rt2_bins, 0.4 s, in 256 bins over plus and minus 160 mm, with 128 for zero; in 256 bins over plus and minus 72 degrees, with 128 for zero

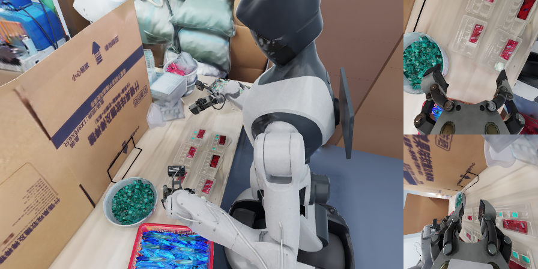R 432 -236 188, 81 50 -31, 0 -54 -84, 34. L 331 216 118, 33 -59 -74, -91 -40 -10, 116. Camera 75 693 1027, 21 -66 -72, -95 -30 -1

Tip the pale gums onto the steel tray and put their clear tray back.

0 120 133 117 171 132 123 183 88 87 89 137 133 91 12
